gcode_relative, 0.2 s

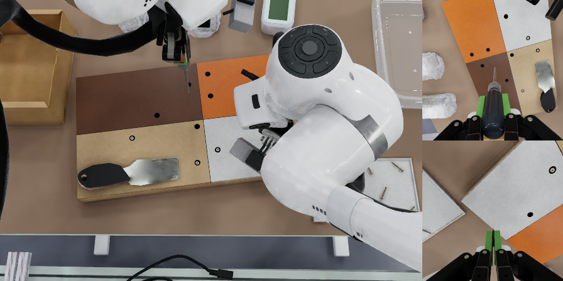R 442 -114 112, 11 -7 -99, 54 84 0, 5. L 535 75 239, -1 0 -100, -100 5 1, 27. Camera 153 0 856, 34 3 -94, 1 -100 -3

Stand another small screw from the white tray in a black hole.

T1 G91 G1 X14.3 Y35.9 Z-9.7 A-7.1 B-11.3 C10.5 S0.0
T2 G91 G1 X-0.6 Y2.1 Z0.0 A0.0 B-0.3 C18.9 S0.0
